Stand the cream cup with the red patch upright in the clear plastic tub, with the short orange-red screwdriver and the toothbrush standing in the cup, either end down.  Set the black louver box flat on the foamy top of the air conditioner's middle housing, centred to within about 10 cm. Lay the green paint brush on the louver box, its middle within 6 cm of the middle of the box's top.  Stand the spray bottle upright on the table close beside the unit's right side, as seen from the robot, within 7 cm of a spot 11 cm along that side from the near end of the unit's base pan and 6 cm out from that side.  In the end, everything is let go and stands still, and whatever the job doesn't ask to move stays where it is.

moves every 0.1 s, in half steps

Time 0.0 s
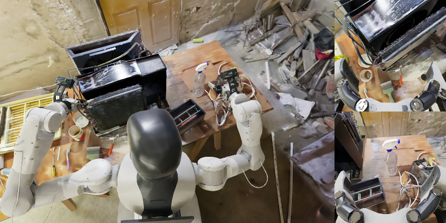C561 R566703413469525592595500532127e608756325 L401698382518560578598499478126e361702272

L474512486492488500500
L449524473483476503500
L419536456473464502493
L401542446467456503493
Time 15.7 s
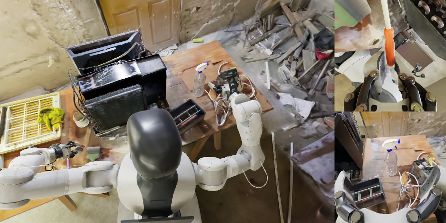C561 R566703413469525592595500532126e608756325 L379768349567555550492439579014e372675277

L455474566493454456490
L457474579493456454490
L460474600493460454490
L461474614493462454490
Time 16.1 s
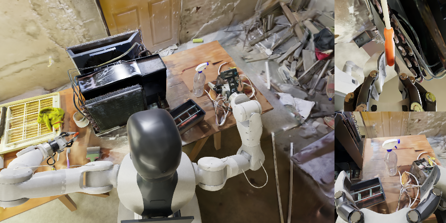C561 R566703413469525592595500532126e608756325 L370763367563536569447455572014e366683279

L464472621496462452490
L464472623496464452490e470564516
L466472622495466454490e472564517
L468468620497466454490
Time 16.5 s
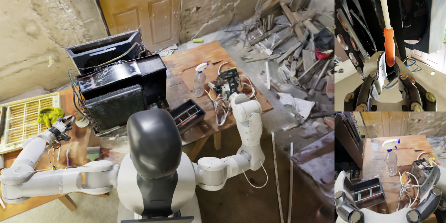C561 R566703413469525592595500532126e608756325 L361758392550519584417483553014e360695283

L475482597498472463490
L482496576498480473490
L488516545499488484490
L495528522502494492490
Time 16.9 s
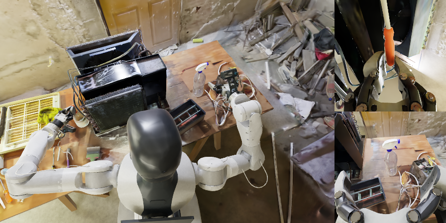C561 R566703413469525592595500532126e608756325 L358758405541513590409499542014e357704287

L498540508
L500542502
L498544500
L498544500
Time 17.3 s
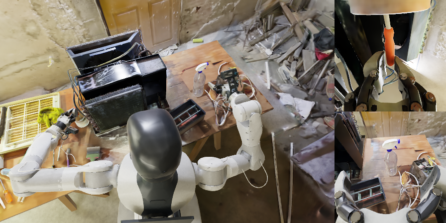C561 R566703413469525592595500532126e608756325 L358766406541512591409500541014e356709290

L498544500
L500544500
L498544500
L498542500
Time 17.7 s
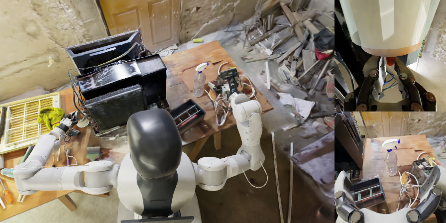C561 R566703413469525592595500532126e608756325 L358775406541512591409500541014e356714292

L498526500498500500516
L500510500500500500516
L500502500500500500513
L500502500
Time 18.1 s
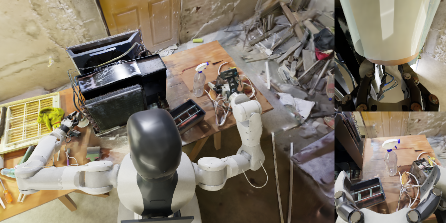C561 R566703413469525592595500532126e608756325 L358777405541512591409500541028e356716293

hold
hold
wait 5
L490486479
L482470459
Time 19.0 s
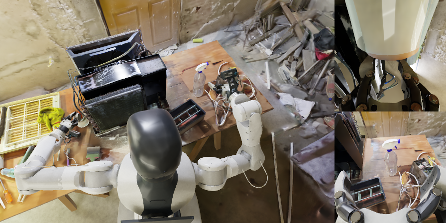C561 R566703413469525592595500532126e608756325 L357775403541512590409501541028e356714292

L478462442499510514500
L481464437499520524500
L486478450498528536505
L495494464496536548505
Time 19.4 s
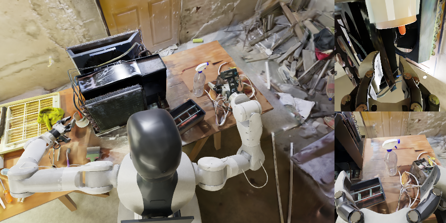C561 R566703413469525592595500532126e608756325 L355772391553525581420483557031e357705288

L499494475498540549505
L498488479500540549500
L499490477500540549500
L501490478500540549500
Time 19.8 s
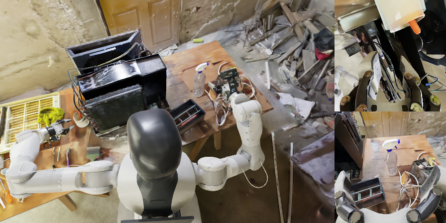C561 R566703413469525592595500532126e608756325 L356773385561550561452461579034e357704288

L497492475502542547505
L498494473503544546505
L494500472501544545505
L494502470501546543500
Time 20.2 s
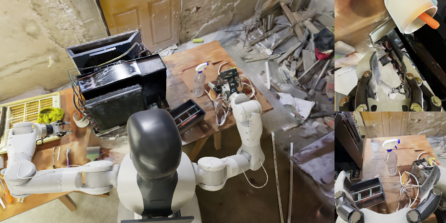C561 R566703413469525592595500532126e608756325 L354774378557571541496453588040e357702288

L494506468501548541500
L493510466500550541500
L489514463500552539500
L488516461500552537500
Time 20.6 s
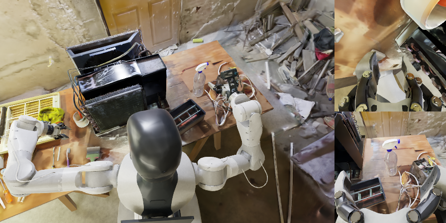C561 R566703413469525592595500532126e608756325 L352778370544587521543459581041e358700288

L485520456498552536500
L485522454498552536500
L483524454498554536500
L480528451496556536500
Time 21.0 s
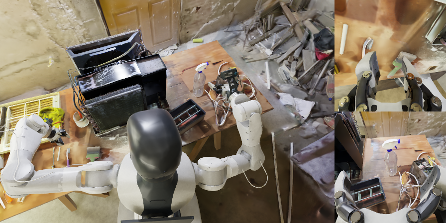C561 R566703413469525592595500532126e608756325 L348783362525596509576474560041e359695287

L480530451495554534500
L480530449495552532500
L484524458495542523500
L489520465496530518500
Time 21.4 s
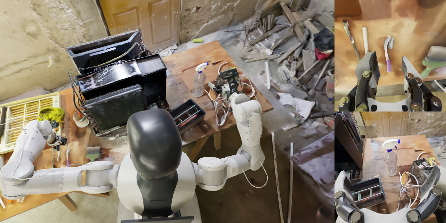C561 R566703413469525592595500532126e608756325 L343789353503600501597497526041e362689285

L496510481498516510500
L502502488
hold
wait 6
L500518500
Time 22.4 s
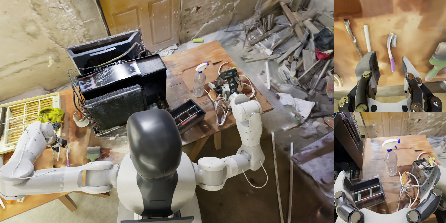C561 R566703413469525592595500532126e608756325 L343790351500600500598500521041e362688285

L500538498
L501554494
L500556492
L501552494
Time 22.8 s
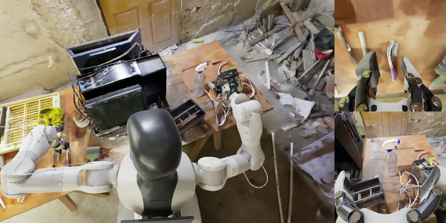C561 R566703413469525592595500532126e608756325 L343800350500600500598500521041e361691287

L501548494498496500500
L501528496498498500460
L500510498500500500460
L498502500500498500473
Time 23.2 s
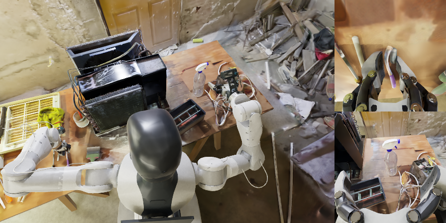C561 R566703413469525592595500532126e608756325 L343804350500600500598500522020e359694288

L498502500500498500480
L498500500500500500480
L500502500500500500480
L498474502
L498446502
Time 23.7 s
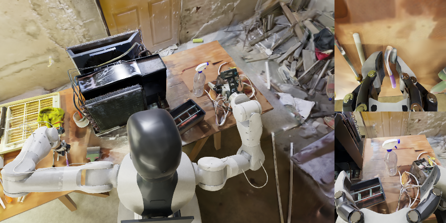C561 R566703413469525592595500532126e608756325 L343802349500600499597500522020e360693287

L497434505
L499440506
L499466504
L499488504
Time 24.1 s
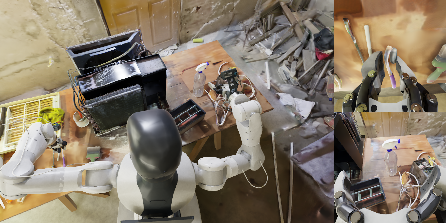C561 R566703413469525592595500532126e608756325 L342792350499600500597501522020e363687285

hold
hold
L506476520516504499490
L510452539533508501490
L509426555549510502490
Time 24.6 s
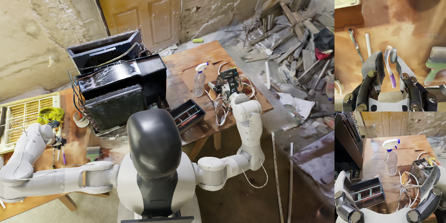C561 R566703413469525592595500532126e608756325 L344785356500599517598497518020e365683281

L517412565557512500490
L516404569561512501490
L516404571563514501490
L516408571563514503490
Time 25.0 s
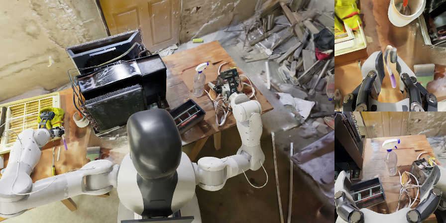C561 R566703413469525592595500532126e608756325 L347765372503581559600493505020e371679270

L517410573563514501490
L519414574563514501490
L517416573565512502490
L523428576564514499490e470560498
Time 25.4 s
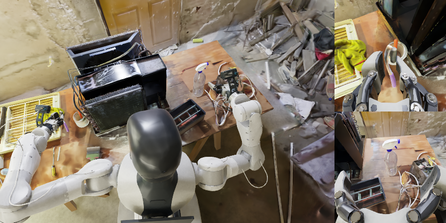C561 R566703413469525592595500532126e608756325 L351746388510545589600496491020e369686265

L522438578563514501490e459568518
L516484571553510501490
L511534562539506500490
L506556538520502500490
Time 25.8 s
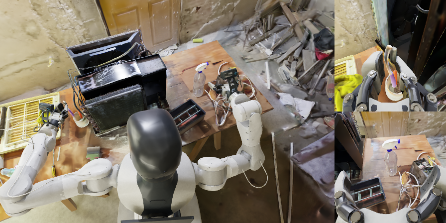C561 R566703413469525592595500532126e608756325 L354744401516511598599502484020e361698273

L502552519508502500490
L498546508
L499548506502500500490
L498546502
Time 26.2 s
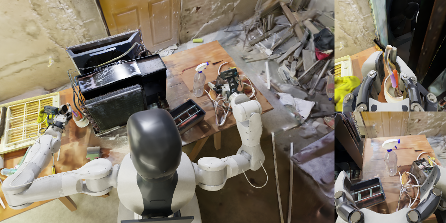C561 R566703413469525592595500532126e608756325 L355753403517507598599502483020e358703279

L498546500
L498546500
L500546500
L498546498
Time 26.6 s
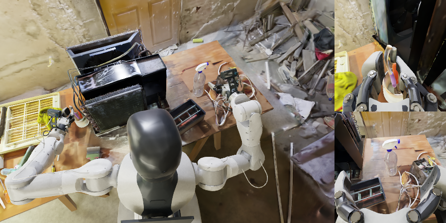C561 R566703413469525592595500532126e608756325 L355761403516507598599502483020e357706282

L498546498
L498546500
L500544500
L498528500498500502518
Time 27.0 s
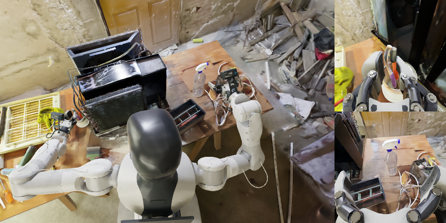C561 R566703413469525592595500532126e608756325 L355770403516508598599502483021e356710286

L498512498498500502518
L498502500500498500515
hold
hold
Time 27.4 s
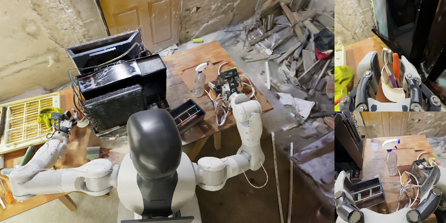C561 R566703413469525592595500532126e608756325 L354770403516508598599502484037e356710287

hold
hold
hold
hold
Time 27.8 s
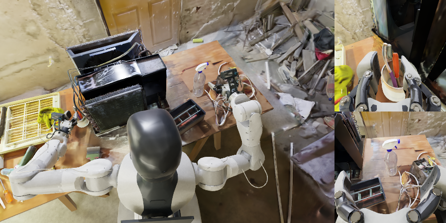C561 R566703413469525592595500532126e608757325 L354770403516508598599502484037e356710286

hold
hold
R498524512500498500500 L497484477
R495546523500496500500 L492468453
R492580539500492502500e491540465 L479442444495492503511
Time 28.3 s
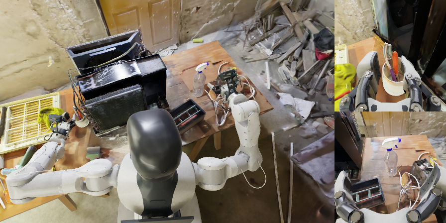C561 R565709417467524591594499534126e606761323 L353766397515509599599502485039e358705281

R492596549500490502500e488546459 L476426448491486502511
R493620554496490501495 L472392468484476501529
R490620557498490502494 L469376483475468501524
R488624557498490502494 L493370468469476500522
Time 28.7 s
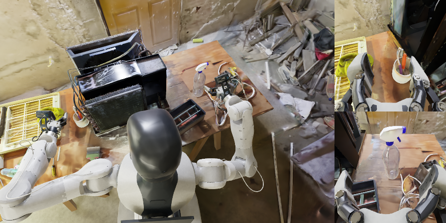C561 R564730428460522589591498541121e602770318 L346748390496527596600500504071e367690265

R488622557498490502500 L509386447462484496511
R490622557498490502500 L516416446468492497506
R492622558497492503500 L518440455476498497500
R493614552497494503500 L509474475486498499500
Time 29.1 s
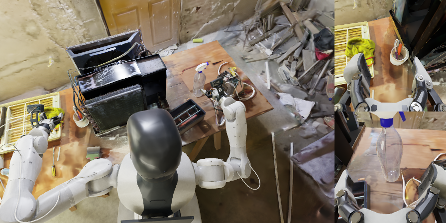C561 R562753440455521586588498547120e596776317 L349733380492547588599498511078e380679255

R494606548498494502500 L501486496
R496580536
R498558528500498502500
R497526516
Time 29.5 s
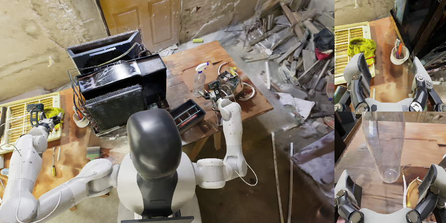C561 R561767446452521585587499549120e593779318 L349733380491548587599499511078e381678254

R499512506
hold
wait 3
R478502516
R459504530
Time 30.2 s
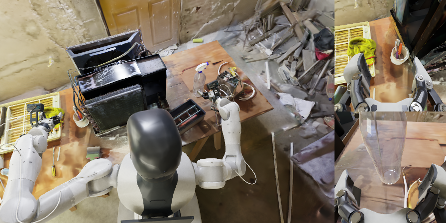C561 R559768449452521585587499549120e591779321 L349733380491548587599499511078e381678254

R454504543
R464504552
R471506551
R474506548
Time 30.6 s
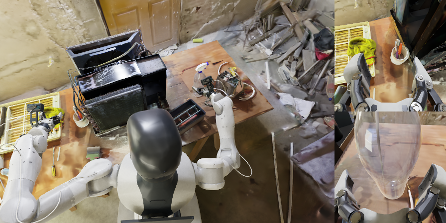C561 R552770459452521585587499549120e586779329 L349733380491548587599499511078e381678254

R484502527500500502460
R494498509500500502460
R500500502500502500460
R500500500500500500466
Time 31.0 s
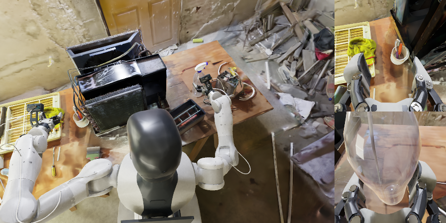C561 R551770461453521586587499549080e584779332 L349733380491548587599499511078e381678254

R496500499500500502474
R498500500500500502476
R498500500500500500476
R498500500500500500476
R498474500
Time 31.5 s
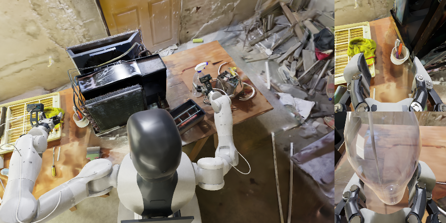C561 R550770461453521585587500549079e584778332 L349733380491548587599499511078e381678254

R500446500
R502428500
R505418503
R507446504
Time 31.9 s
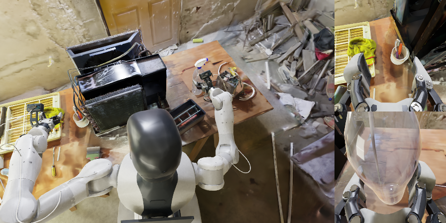C561 R549761461452522585587500549079e585776335 L349733380491548587599499511078e381678254

R507470504
R506486501
R506486501
R504488501
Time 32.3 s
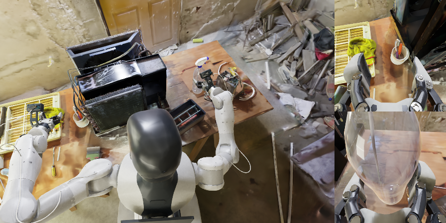C561 R550759461452522585587500549079e585776335 L349733380491548587599499511078e381678254

R504492501
R502496500
hold
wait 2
R471504500500490500490
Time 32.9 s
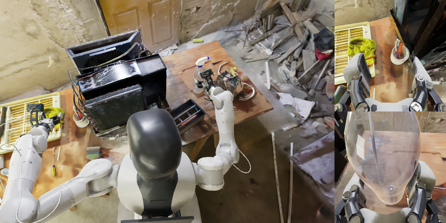C561 R550758461452521585587499550079e584776336 L349733380491548587599499511078e381678254

R441510500500482500490
R402520502500472502490
R377526500498466502490
R371516499498470500490
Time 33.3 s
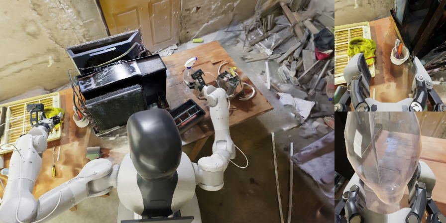C561 R530761461436521574576500565079e579775341 L349733380491548587599499511078e381678254

R371502499500476500490
R395500496500488500490
R419504495
R452522496
